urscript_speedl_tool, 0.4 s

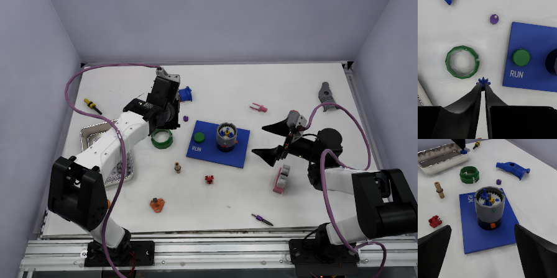R 168 811 464, -91 1 42, 42 0 91, 85. L -118 812 529, 8 78 63, 100 -3 -9, 6. Camera 969, 0 87 50, 100 -1 0

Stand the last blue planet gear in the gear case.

speedl(in_tool([0.000, 0.000, 0.000, 0.00, 0.00, 0.00]), a=5) # right
rq_move(0) # right
speedl(in_tool([0.020, 0.111, -0.001, -0.08, 0.01, 0.12]), a=5) # left
rq_move(255) # left
